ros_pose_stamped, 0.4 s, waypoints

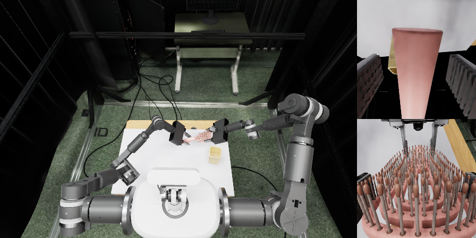R 488 -168 269, 12 70 -70, 99 -17 0, 73. L 513 -50 164, -8 -69 -72, 99 -14 2, 54. Camera -169 -39 1387, 57 4 -82, 3 -100 -3
right_pose: {position: {x: 0.4879, y: -0.1677, z: 0.2689}, orientation: {x: -0.706, y: -0.595, z: -0.294, w: 0.247}}
right_gripper: {position: 0.0726}
left_pose: {position: {x: 0.5130, y: -0.0503, z: 0.1637}, orientation: {x: 0.705, y: 0.604, z: -0.275, w: 0.252}}
left_gripper: {position: 0.0543}

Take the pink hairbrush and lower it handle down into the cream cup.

right_pose: {position: {x: 0.4867, y: -0.1690, z: 0.2697}, orientation: {x: -0.706, y: -0.597, z: -0.292, w: 0.245}}
right_gripper: {position: 0.0323}
left_pose: {position: {x: 0.5135, y: -0.0423, z: 0.1730}, orientation: {x: 0.709, y: 0.600, z: -0.275, w: 0.249}}
left_gripper: {position: 0.0555}
